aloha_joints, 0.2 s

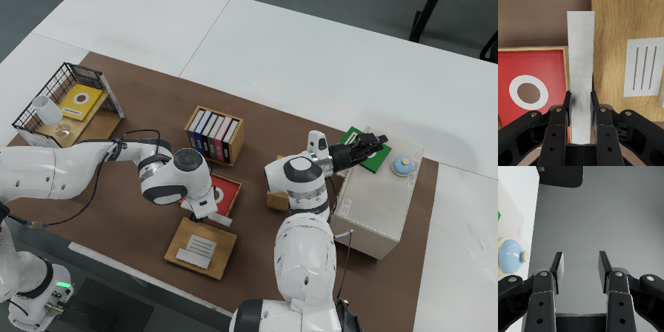R joints -5 0 15 -124 -108 114 38, 668 -471 339, 67 -74 0, 0 0 100, 38. L joints -41 9 -14 -117 3 129 39, 381 -34 84, 2 -1 -100, -100 3 -2, 24. Camera 5 -341 1189, 46 19 -87, 38 -93 0
[-0.717, 0.159, -0.238, -2.051, 0.055, 2.245, 0.678, 0.27, -0.080, 0.000, 0.266, -2.165, -1.890, 1.983, 0.669, 0.44]

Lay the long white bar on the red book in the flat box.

[-0.670, 0.166, -0.225, -2.001, 0.007, 2.220, 0.807, 0.01, -0.080, 0.000, 0.266, -2.165, -1.890, 1.983, 0.669, 0.44]
